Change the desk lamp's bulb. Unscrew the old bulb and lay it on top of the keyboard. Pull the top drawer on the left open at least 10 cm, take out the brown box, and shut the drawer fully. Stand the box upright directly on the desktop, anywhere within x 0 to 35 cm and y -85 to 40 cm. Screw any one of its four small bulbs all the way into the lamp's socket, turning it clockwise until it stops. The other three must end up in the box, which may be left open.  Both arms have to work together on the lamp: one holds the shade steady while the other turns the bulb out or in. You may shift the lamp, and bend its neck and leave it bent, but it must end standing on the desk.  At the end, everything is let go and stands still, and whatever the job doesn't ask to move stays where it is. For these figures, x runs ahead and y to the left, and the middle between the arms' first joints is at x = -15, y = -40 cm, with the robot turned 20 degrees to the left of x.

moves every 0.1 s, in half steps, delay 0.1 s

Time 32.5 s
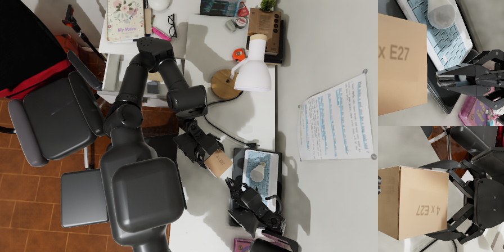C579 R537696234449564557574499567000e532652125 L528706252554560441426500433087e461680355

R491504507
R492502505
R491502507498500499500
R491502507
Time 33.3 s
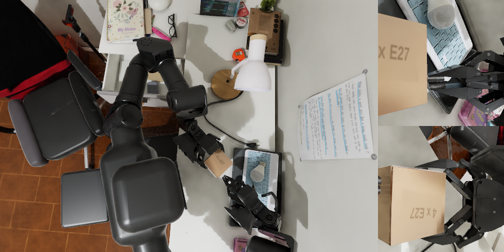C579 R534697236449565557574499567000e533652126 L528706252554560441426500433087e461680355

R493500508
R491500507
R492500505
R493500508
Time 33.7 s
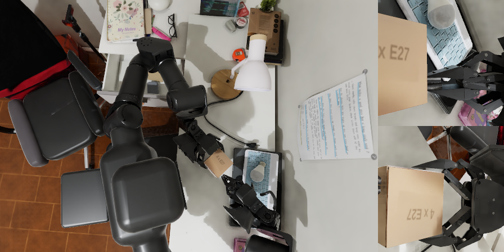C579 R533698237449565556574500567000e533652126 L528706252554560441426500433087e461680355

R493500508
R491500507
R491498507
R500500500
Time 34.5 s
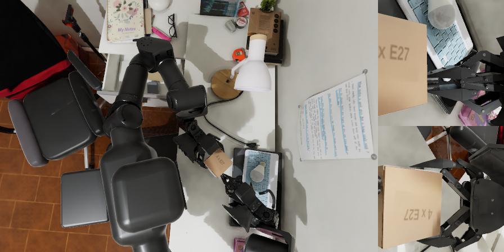C579 R533698238449565556574500567000e533652126 L528706252554560441426500433087e461680355

R497496501
R496492502501502498500
R495488504
R495482504
R491478507
R489476510
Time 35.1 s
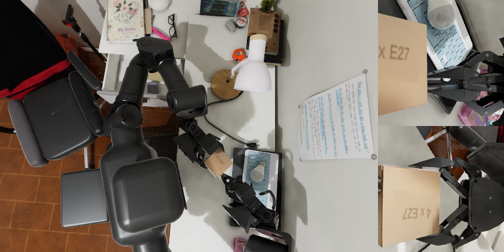C579 R533696238450565557575500566000e533651126 L528706252554560441426501433087e461680355

R490474513
R493472515
R504468524
R515464533
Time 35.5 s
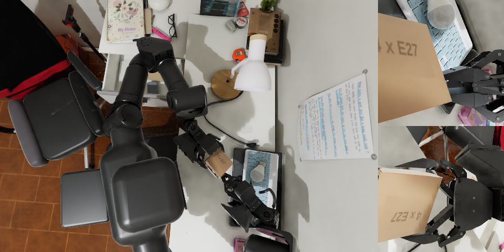C579 R531692240450565557575500567000e535649128 L528706252554560441426501433087e461680355

R534470541
R546476548
R551490552
R552498550
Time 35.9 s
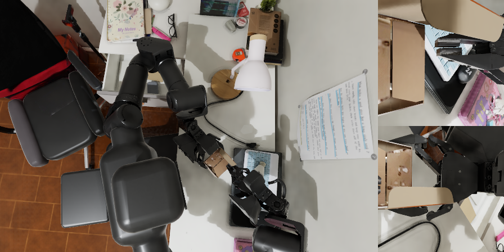C579 R538687249450565557575499567000e540646136 L528706252554560441426501433087e461680355

R543508537500500500514
R532514529500500500507
R491486492504510505522
R457454460508522507518
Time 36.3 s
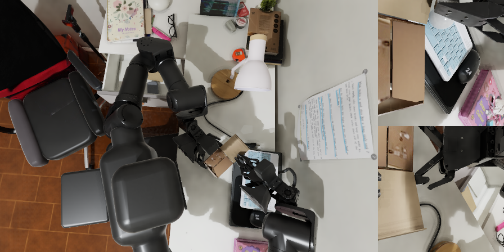C579 R545688255450564558576499565009e543647142 L528706252554560441426501433087e461680355

R451470457517544510527
R458500470527562514518
R457526467527568521525
R453526469526568523517
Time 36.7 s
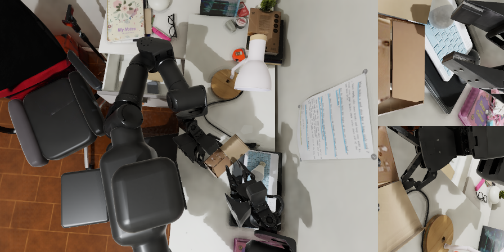C579 R539684248472550582595499532039e529650123 L528706252554560441426501433087e461680355

R451530468526566523524
R450530470526564523517
R454528475522556522519
R456524480518546520512
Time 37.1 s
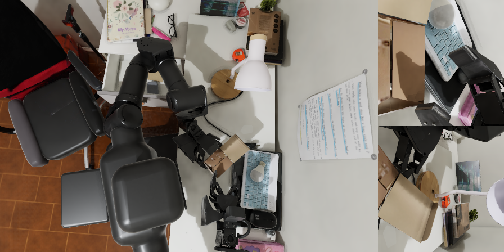C579 R533688243513530594598510483067e509658107 L528706252554560441426501433087e461680355

R466518487514530515510
R473516491509518512506
R489510496503510507500
R491504499
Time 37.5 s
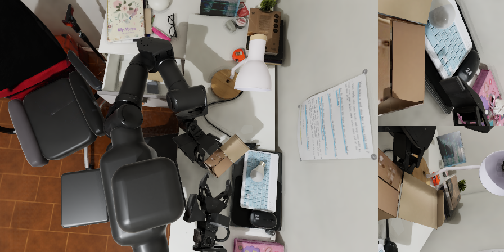C579 R528691240531524592591520464079e503660105 L528706252554560441426501433087e461680355

hold
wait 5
R502502504
R506502506
R508502507
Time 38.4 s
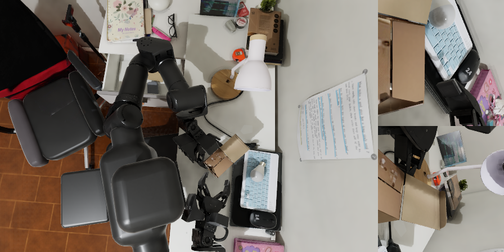C579 R527691241531524592591521464080e504661105 L528706252554560441426501433087e461680355

R508500507
R508500507
R508500507
R509500508
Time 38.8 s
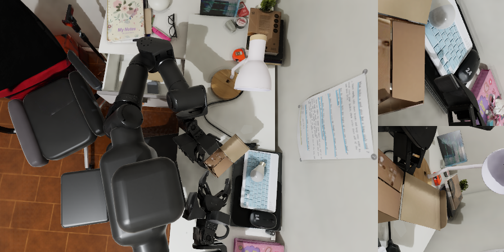C579 R528692242531524592591521464080e507661106 L528706252554560441426501433087e461680355

R509500508498500499500
R509500505
R509500505
R508502507
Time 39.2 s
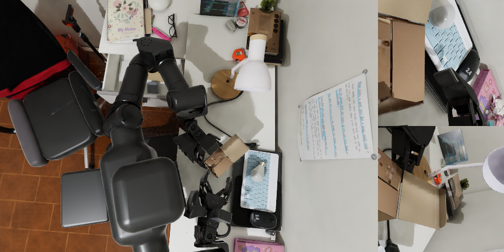C579 R530692243531525592591521464080e509662107 L528706252554560441426501433087e461680355

R508500507
R508500507
R509500505
R509502505
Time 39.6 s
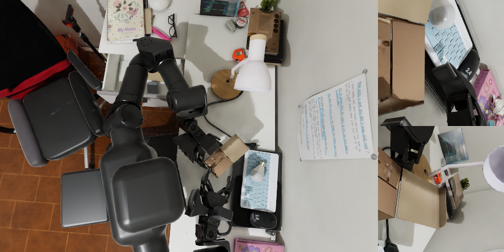C579 R530692244531525592591521464080e511662108 L528706252554560441426501433087e461680355

R508502507
R508504507499500497500
R505506503
R503508502
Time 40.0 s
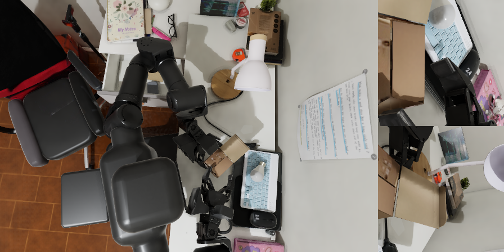C579 R531693245531525592591520464080e513663109 L528706252554560441426501433087e461680355

R502508501
R502508501
R503508499
R503508499
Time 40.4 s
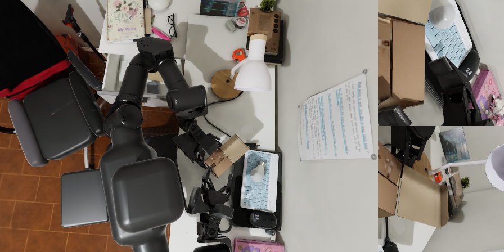C579 R532694245531525592591519464080e513663110 L528706252554560441426501433087e461680355

R500508500
R500510500
R500500500
hold
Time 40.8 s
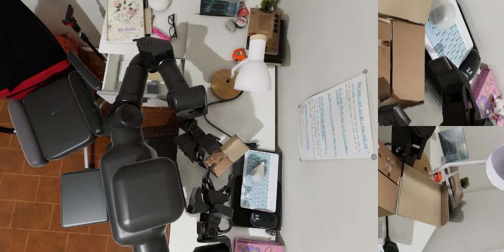C579 R532695245531524592591520464080e513664110 L528706252554560441426500433087e461680355

hold
hold
R502502504
R504502505
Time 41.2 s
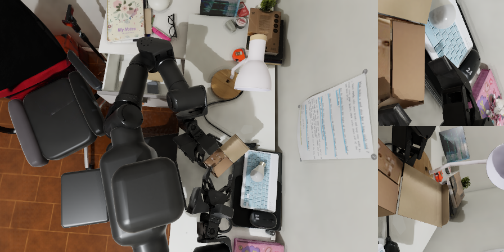C579 R532695246531525592591520464080e514663110 L528706252554560441426500433087e461680355

R507502504
R509502505
R510502506
R500500500
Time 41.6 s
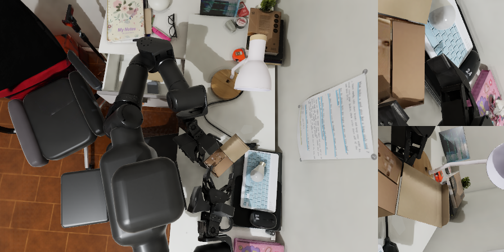C579 R533695246531525592591520464080e515664111 L528706252554560441426501433087e461680355

R500500500 L498500496
L498500496
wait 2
R503500502503500499500
R504500505
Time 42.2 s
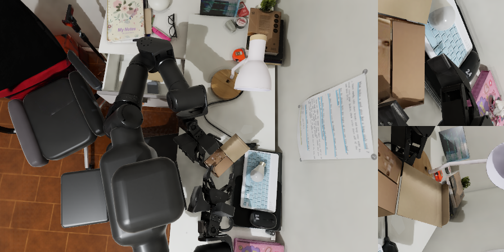C579 R533695247531524592591519464081e515664111 L529706252554560441426501433087e461680355

R504498505514500497500 L497502498
R502494501526500492500 L496500495
R498502499527500493500 L492502493
R501508498526500495500 L493502496
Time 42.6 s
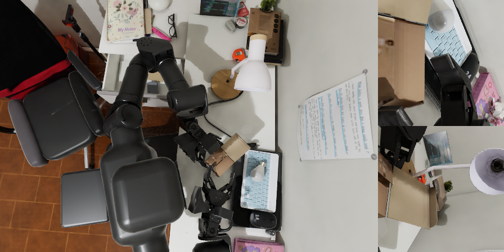C579 R533692247532507595593519468081e516667112 L529706252555560442426501432087e461680355

R500506500521500496500 L493502496
R500504500515500498500 L493502496
R499496502507500500500 L493502496
R498490503 L493502496
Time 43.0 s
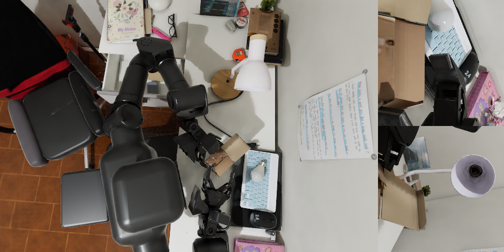C579 R533691247531495595593520470081e518671114 L529706252555560441426501432087e461680355

R494484506 L493502496
R493480508 L493502496
R498488503 L495502497
R502494501 L495502497
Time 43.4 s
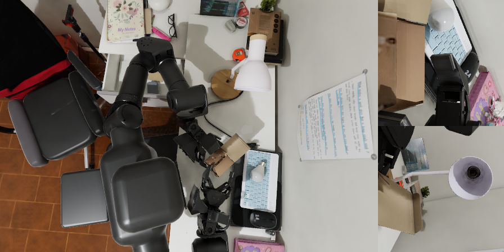C579 R532689248531495595593521470081e518671114 L529706252554560441426501433087e461680355

L497502498
hold
hold
hold
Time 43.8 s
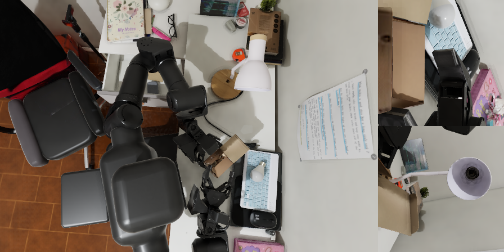C579 R532689248531495595593521470081e518671114 L528706252554560441426500433087e462680355

hold
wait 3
R500498496497496493500
R500496488491494488500
R503488495484488476500
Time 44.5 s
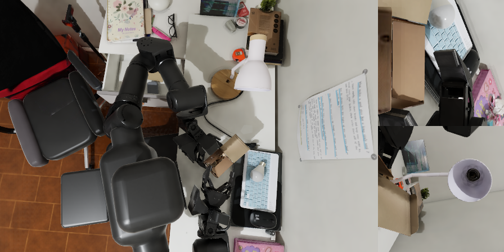C579 R532689247530497595594517471081e517670113 L528706252554560441426500433087e462680355

R502480504480482467500
R508478510481484465500
R510482515482486468500
R507486523488488477500
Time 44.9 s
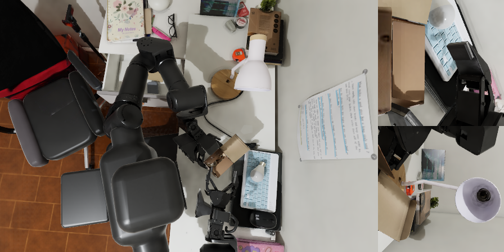C579 R533687248519506598598494481081e516664111 L528706252554560441426500433087e462680355

R504490528493492484500
R493496531490494497500
R484494530491494504500
R477498535486492512500
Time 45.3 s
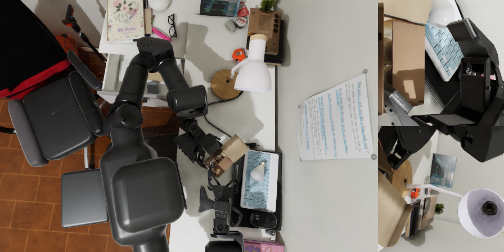C579 R533686254514513598598486487081e522662116 L528706252554560441426500433087e462680355

R477508538479490520500
R483498525485490514500
R492492509490494508500
R515476467493486503500
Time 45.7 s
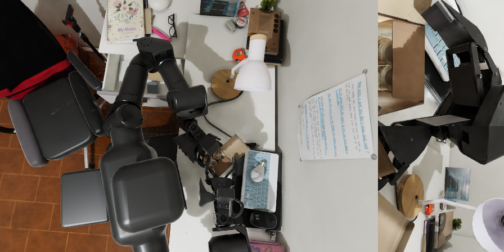C579 R530688259508526596600498493081e525659118 L528706252554560441426500433087e462680355

R530458434498476499500
R547476430498460496513
R529500459498466496513
R534516460495458497509
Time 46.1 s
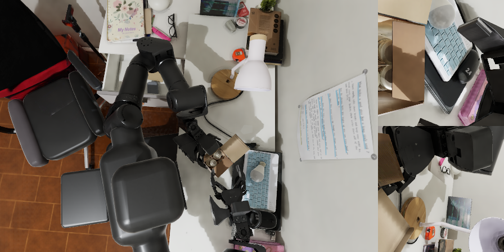C579 R534683248485528595599497517087e521656114 L528706252554560441426500433087e462680355

R519532449494432499512
R540546445492428498510
R534570471493452500508
R528584496496476500500
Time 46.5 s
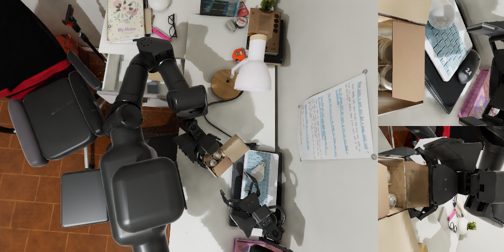C579 R539691238443533576579496561103e529658122 L528706252554560441426500433087e462680355

R510572499496486502500
R504548500498494503500
R500524500
R497512498
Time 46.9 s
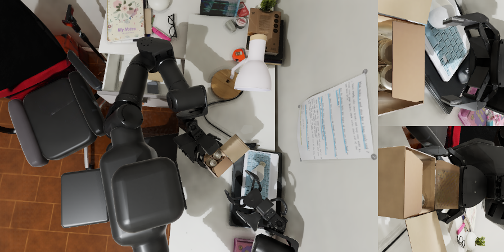C579 R541700238439533572575498566104e534662127 L528706252554560441426501433087e462680355

R497506498
R497504498
R497504498
R496504500
R496504500
hold
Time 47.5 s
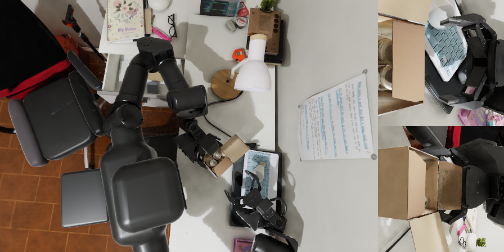C579 R541701238438533571575498566104e534662127 L528706252554560441426501433087e462680355

hold
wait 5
R487506513
R476512525
R459520541500502500500
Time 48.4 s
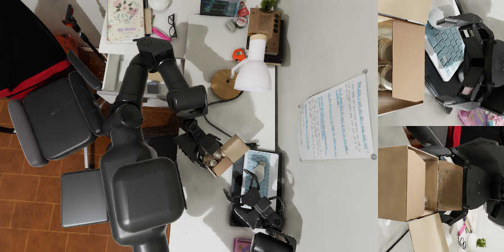C579 R539702240438533571575498566104e535663128 L528706252554560441426501433087e462680355

R451524550
R452522546
R461520537
R474516528
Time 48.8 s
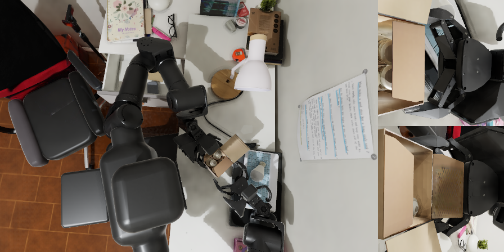C579 R531706249439533572576498565104e537664132 L528706252554560441426501433087e462680355

R478512524
R489506514501500498468
R495502504501500498468
R502500501500502500475
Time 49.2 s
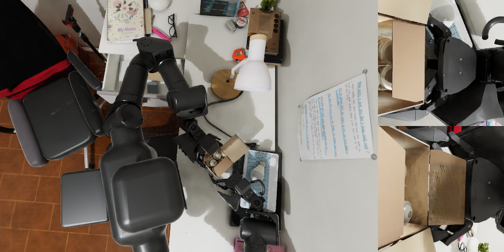C579 R527708253439533572576497565087e539666134 L528706252554560441426501433087e462680355

R500500500500500500485
R500500500500500500485
R500498500500500500485
R500498500
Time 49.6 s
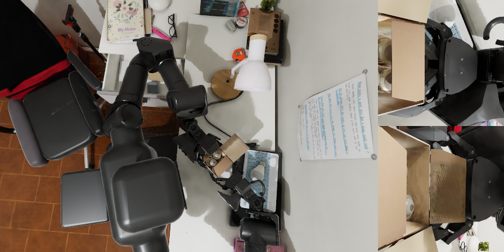C579 R527708253439533572576497565087e539666134 L528706252554560441426501433087e461680355

R500500500
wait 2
L501500498498500499518
L501500498498500499518
L497502501502500501514
L496502502502500501505
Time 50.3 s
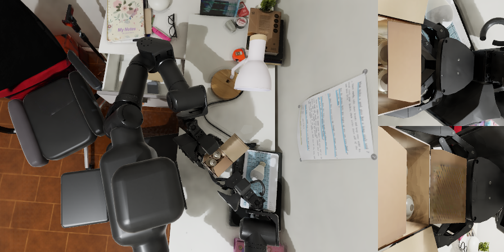C579 R527708252439533572576497565087e539666134 L528706251554559441426500433101e461680355

hold
hold
hold
hold
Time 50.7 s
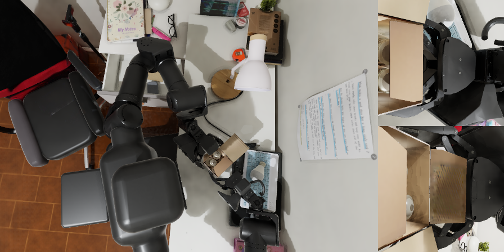C579 R527708252439533572576497565087e538665134 L528706252554560441426500433104e461680355

hold
R512492488
R522484476
R546472458500504496490
R561462446499506490490
R587456445496520467490
